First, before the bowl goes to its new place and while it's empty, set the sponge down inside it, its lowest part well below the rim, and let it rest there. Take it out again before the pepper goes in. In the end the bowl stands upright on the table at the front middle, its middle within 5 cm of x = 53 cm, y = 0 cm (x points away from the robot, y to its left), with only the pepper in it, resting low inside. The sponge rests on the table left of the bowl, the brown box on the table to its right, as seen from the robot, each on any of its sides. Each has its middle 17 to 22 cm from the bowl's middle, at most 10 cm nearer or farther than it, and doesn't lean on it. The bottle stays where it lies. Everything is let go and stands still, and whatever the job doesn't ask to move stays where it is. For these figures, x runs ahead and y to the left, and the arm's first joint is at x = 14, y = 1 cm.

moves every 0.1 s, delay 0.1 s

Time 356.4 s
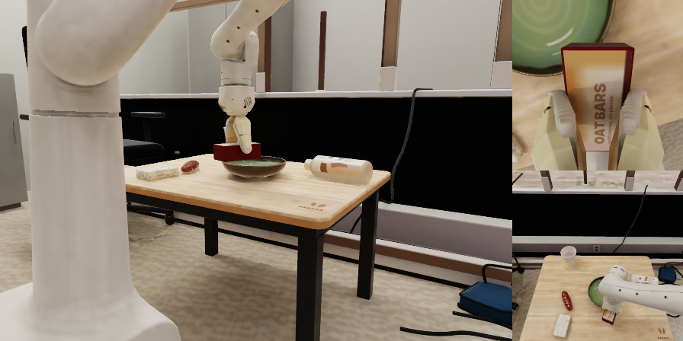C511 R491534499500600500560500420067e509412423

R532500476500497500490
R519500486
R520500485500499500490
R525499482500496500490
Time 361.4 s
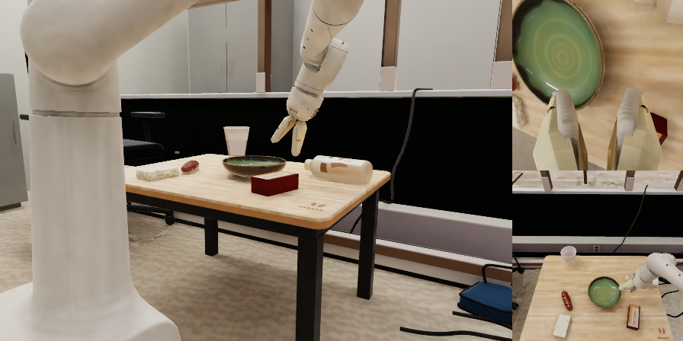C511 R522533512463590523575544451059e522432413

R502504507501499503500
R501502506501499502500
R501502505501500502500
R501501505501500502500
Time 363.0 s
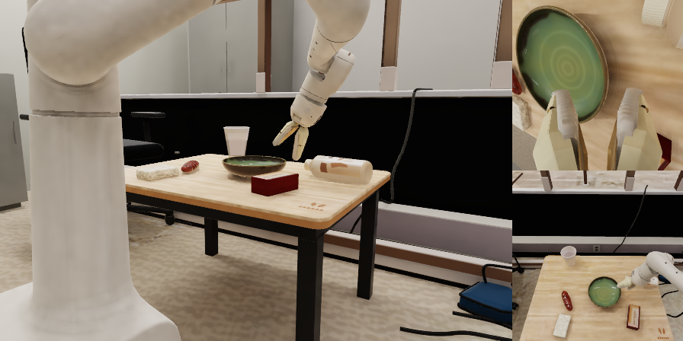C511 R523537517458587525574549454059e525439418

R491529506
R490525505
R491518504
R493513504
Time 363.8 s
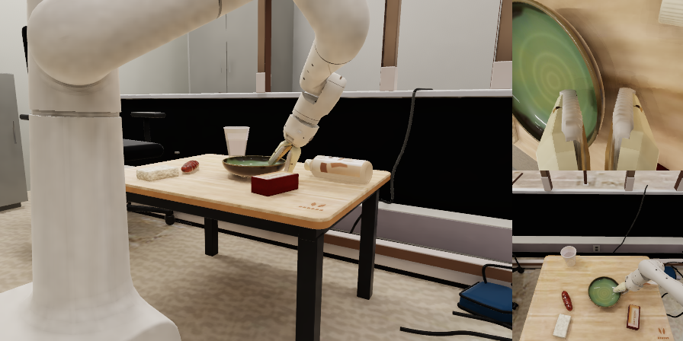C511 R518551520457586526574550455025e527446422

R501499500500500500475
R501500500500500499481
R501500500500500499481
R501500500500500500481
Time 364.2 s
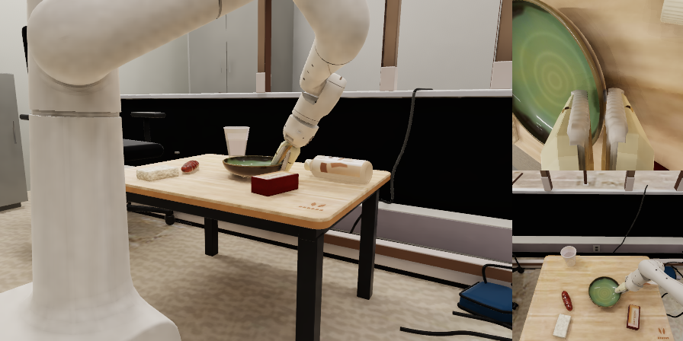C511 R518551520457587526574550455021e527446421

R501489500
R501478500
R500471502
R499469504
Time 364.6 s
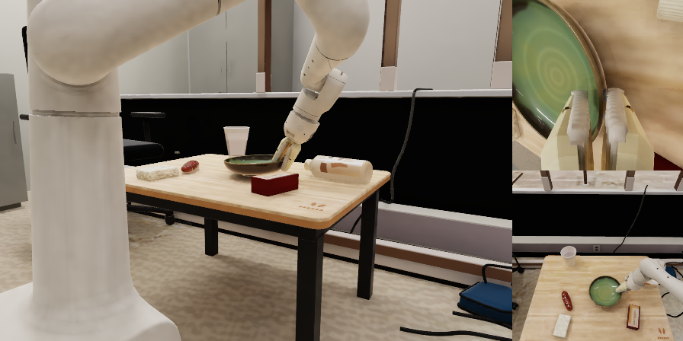C511 R519547519457587524574549454021e527444421

R499479504
R500490504
R498495503
R498495503
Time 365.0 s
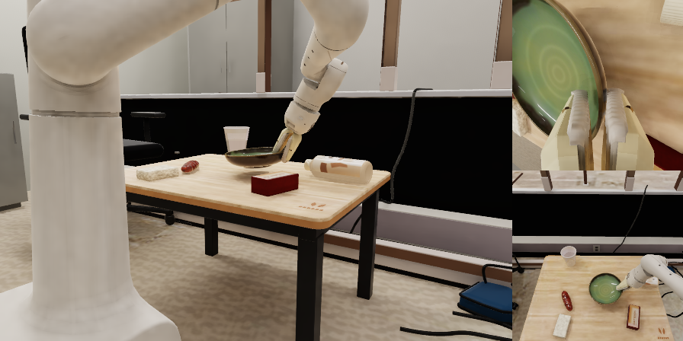C511 R519542520457587525574549455021e526441420

R498495503
R498496503
R499497502
R500498501
hold
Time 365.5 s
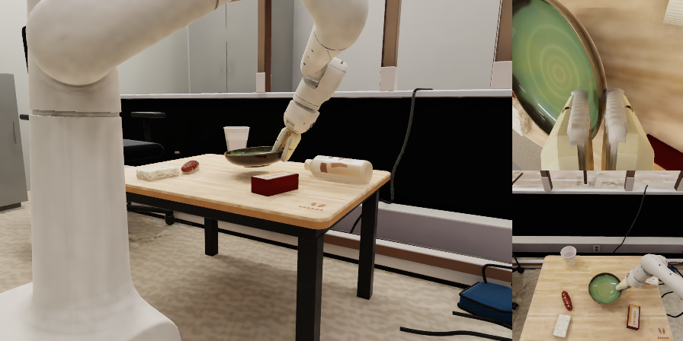C511 R519541520457587525574550455021e526441420

hold
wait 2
R493500495500498500490
R486500490500496500490
R477500484500492500490
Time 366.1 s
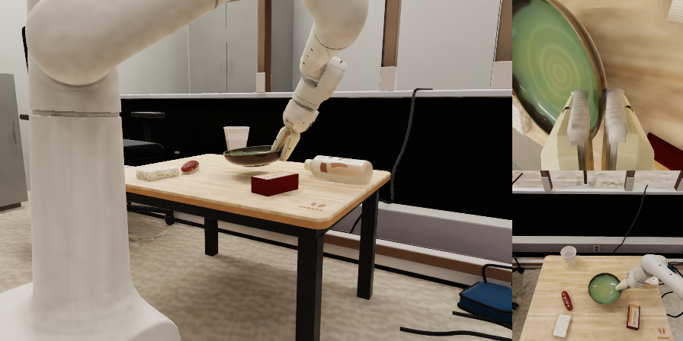C511 R516540518456587524575550457021e525440418

R473500480500489500490
R482500486500493500490
R482501485500493499490
R475501481500489499490
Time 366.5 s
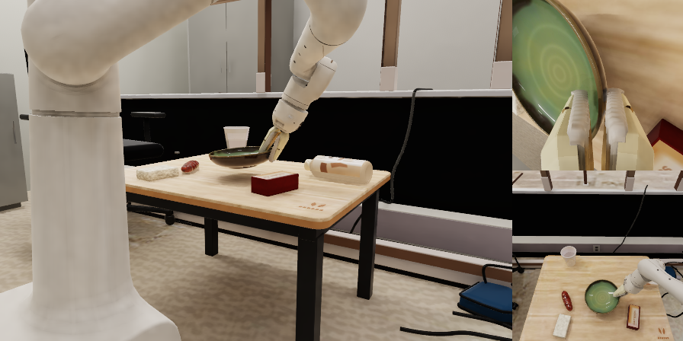C511 R507540512454587519580550466021e524438415

R476501482500490500490
R479504483500491500490
R479507483500491500490
R480508485499491500490
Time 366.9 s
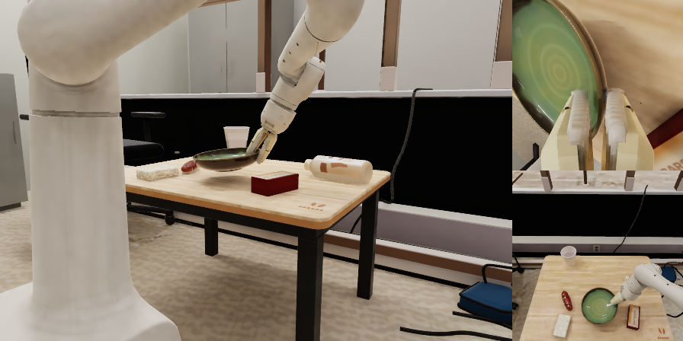C511 R499541506452587513583550477021e523437413

R488505491500495500490
R493509494
R496513496500499500490
R496514496
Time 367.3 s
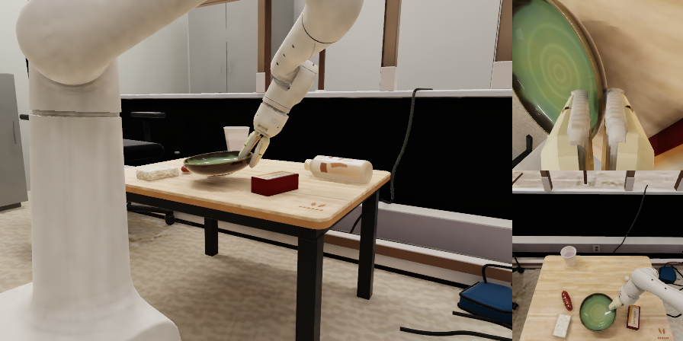C511 R495543503451587511585550482021e523437412

R497513496
R498511497
R498510497
R499509498
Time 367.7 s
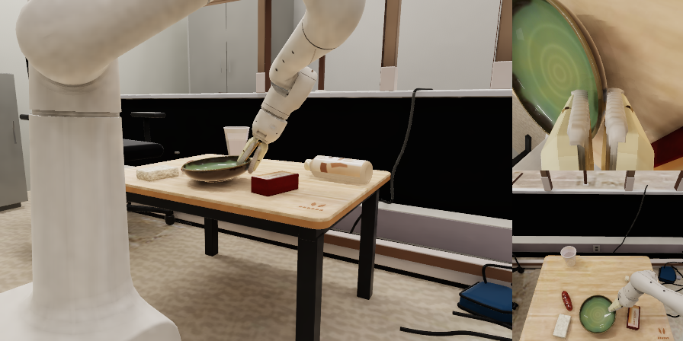C511 R494547502451586511585550482021e524440412

R499509498
R499509498
R500510498
R500509497
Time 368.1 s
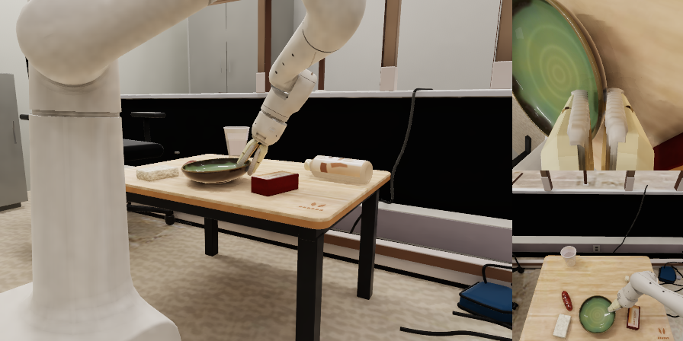C511 R494549503451586511584551482020e524441413

R500507496499499499531
R500506496499498499531
R499505496499499500524
R500505496499499500505
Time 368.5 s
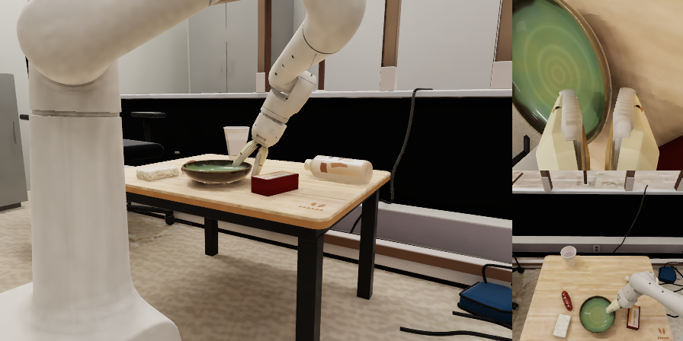C511 R493549503451586511585550483047e525441413

R500505496
R500504497
R500502498
hold
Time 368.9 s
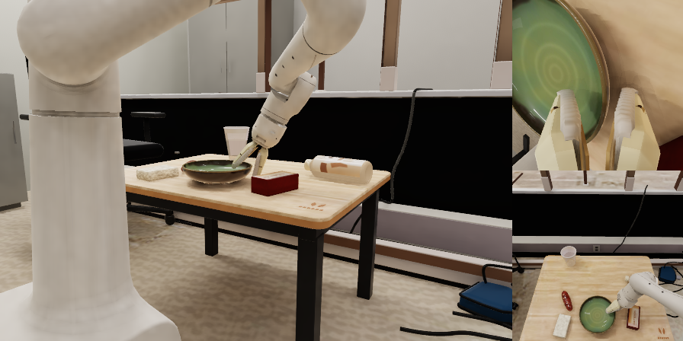C511 R494550502451587510585550483050e525441413

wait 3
R505491499
R511481498
R514465504500501497500
R512456510500500495500
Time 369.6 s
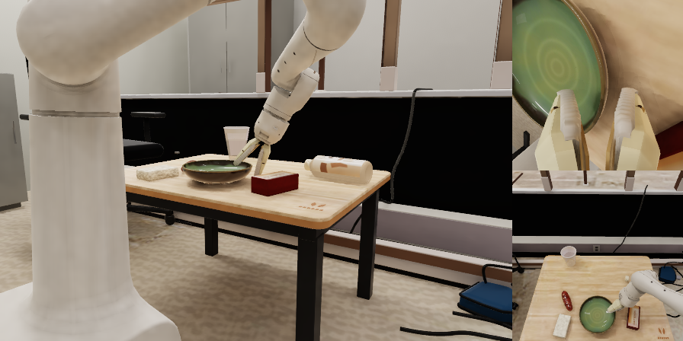C511 R497544501452587508586549483050e523438414

R496469520500499493511
R480487527500499493511
R472495528500497493506
R472496528500497493508
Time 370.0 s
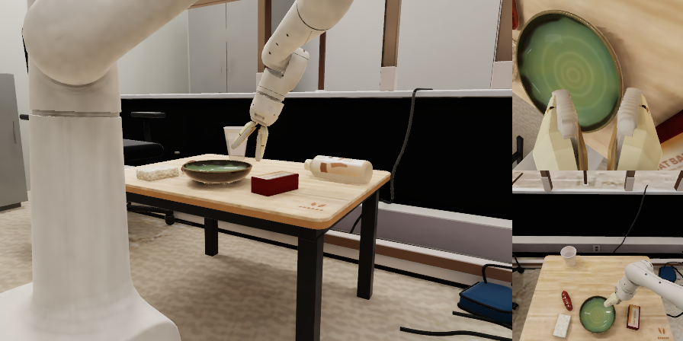C511 R492537509461592507590540483060e521431420

R471497528500497494508
R471499527500497494505
R471499527500497493508
R470498528500497493508
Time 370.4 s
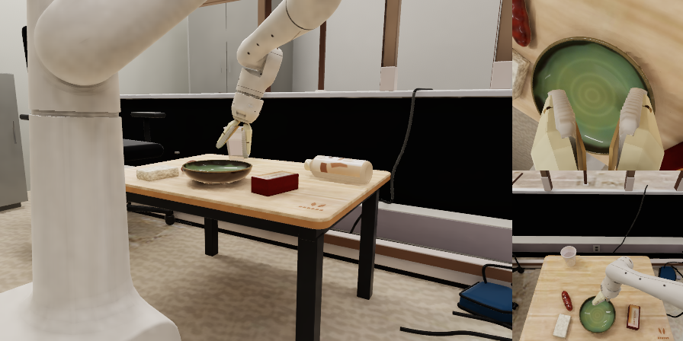C511 R482537519470595505594530485071e519428434

R470498528500497494500
R470499527500497494508
R471499526499497493508
R471499526499497493500
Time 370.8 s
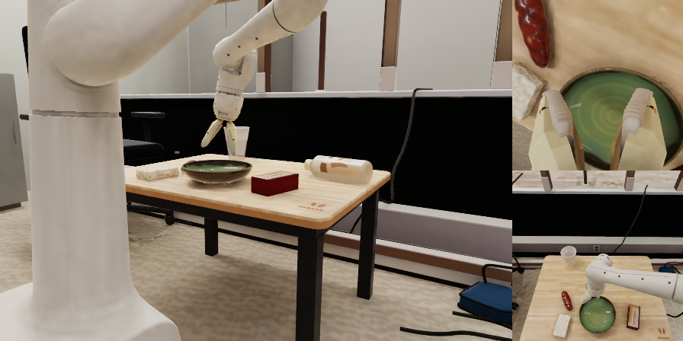C511 R472537528478597503597522487080e516427447

R471500527500498494507
R472500527500498494507
R472500526499498493500
R473502525499498494500
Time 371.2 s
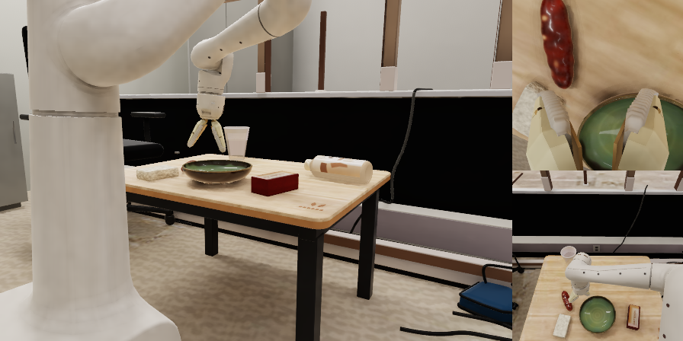C511 R461538538488599502599512489089e510427464

R476503522499498495500
R481503517499498496500
R484502514500498497500
R488502511
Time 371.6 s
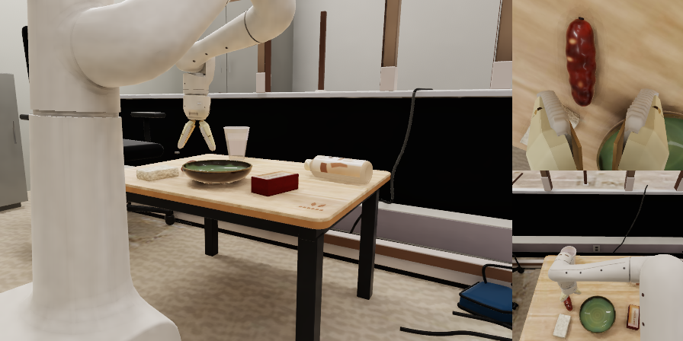C511 R452539547496600500600505492089e503428478

R490502509500500498500
R493502508
R493502507500500499500
R496501505
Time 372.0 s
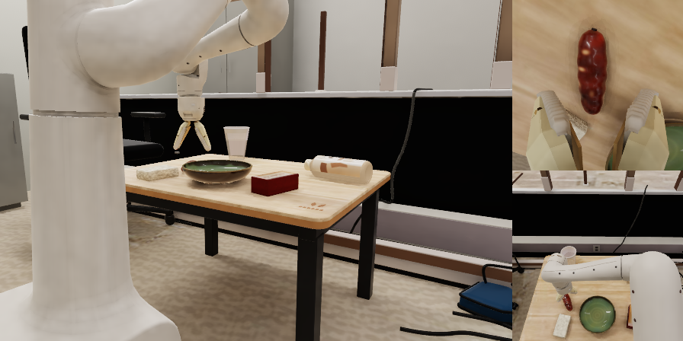C511 R449540549498600500600502492089e501429482

R496501504500500499500
R496501505
R495501505500500499500
R496501505
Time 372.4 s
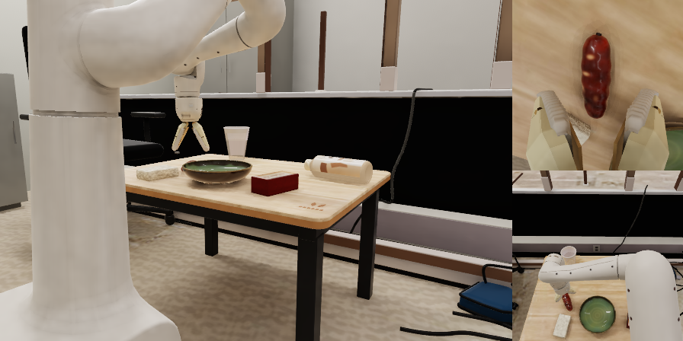C511 R447541551499600500600501492089e499429485

R497500503
hold
hold
hold
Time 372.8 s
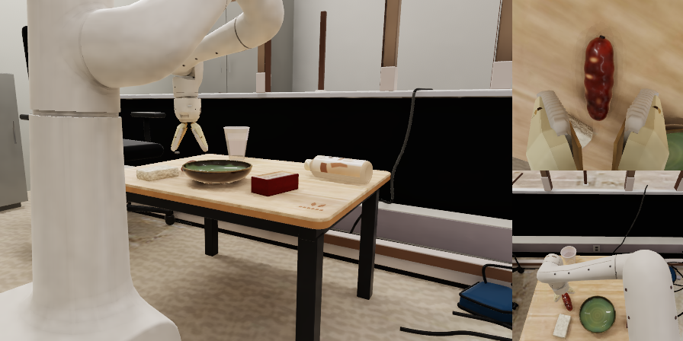C511 R446541552499600500600500492089e499431487

hold
R500511501
R500522501
R500529499
R499530498
R499524498499499500477
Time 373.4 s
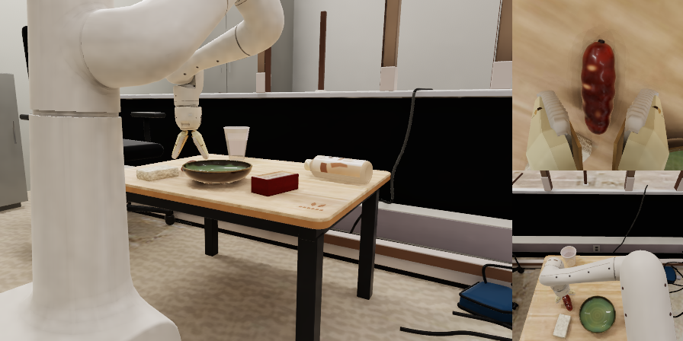C511 R447550552500600500600500492089e499434489

R499518498499499500477
R499509500500500500460
R499503500500500500460
R499500500500500500460
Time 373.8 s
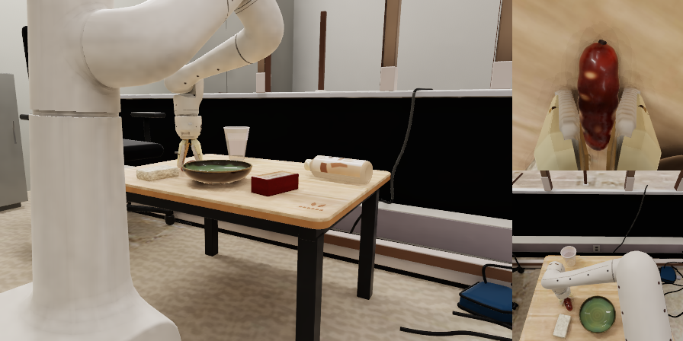C511 R447555552500600500600500492049e499437491

R500501500500500500460
R500501500500500500460
R500500500500500500460
R499488500
